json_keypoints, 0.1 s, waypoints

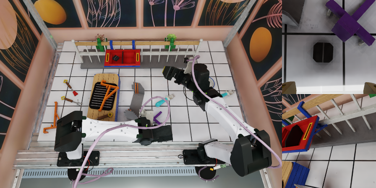R 359 -160 222, 80 47 -38, 22 -81 -54, 93. L 112 -30 99, 47 -7 -88, -2 -100 6, 56. Camera -164 1 945, 48 0 -88, -1 -100 0
{"right": {"points": [263.8, -215.9, 268.3, 347.3, -113.9, 253.2, 371.6, -205.4, 191.7]}, "left": {"points": [55.8, -22.2, 204.9, 110.8, -68.4, 101.5, 112.7, 7.7, 96.6]}}

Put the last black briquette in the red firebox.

{"right": {"points": [263.4, -215.9, 267.5, 347.0, -113.9, 253.2, 371.8, -205.3, 191.7]}, "left": {"points": [55.2, -23.8, 180.5, 114.2, -63.7, 76.6, 114.8, 13.1, 75.8]}}
